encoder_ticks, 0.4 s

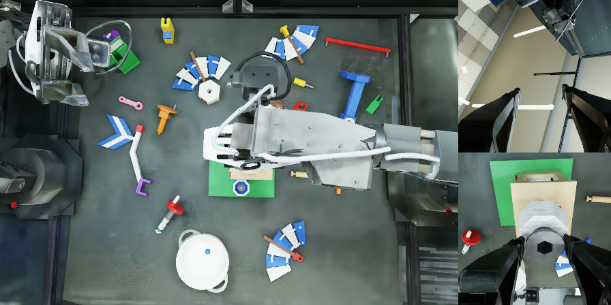R joints -7 15 -15 0 89 85, 41 -36 202, 1 0 -100, -2 -100 0, 38. L joints 70 -2 43 -94 112 -18, 130 209 319, -56 -78 30, 77 -34 54, 43. Camera 2 -4 694, 9 2 -100, 1 -100 -2
1968,2214,1879,2049,3065,3016,38,2848,2027,2543,976,3326,1844,43

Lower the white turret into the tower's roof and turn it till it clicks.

1968,2213,1901,2049,3049,3016,0,2848,2027,2543,976,3326,1844,43
